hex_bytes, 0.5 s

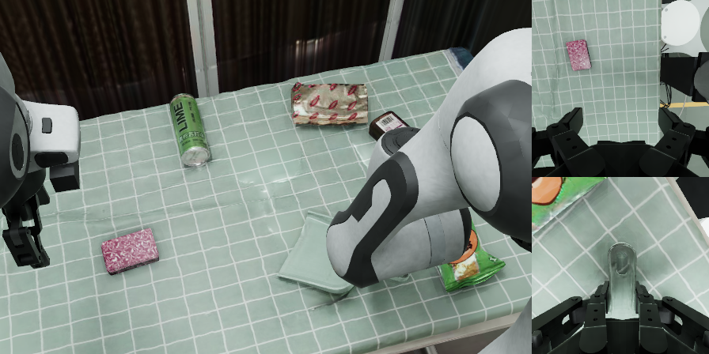R 183 985 527, 0 100 0, -40 0 -92, 25. L -280 706 428, 1 100 -1, 19 -1 -98, 85. Camera 1019, 0 81 59, 100 0 0

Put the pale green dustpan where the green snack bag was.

8057FF7FC8107F47FD63E800800800800800800000
